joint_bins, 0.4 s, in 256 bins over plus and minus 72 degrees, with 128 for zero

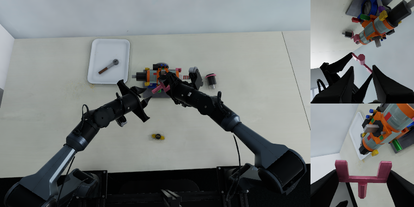R joints 38 85 -58 44 15 43, 338 -16 245, 58 57 -58, -40 -42 -81, 69. L joints -31 70 -48 -46 22 -112, 293 59 262, 54 -62 -57, 81 55 18, 32. Camera -5 42 993, 34 -2 -94, -3 -100 1

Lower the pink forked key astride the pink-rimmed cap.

128 128 128 128 128 128 73 128 128 128 128 128 128 82
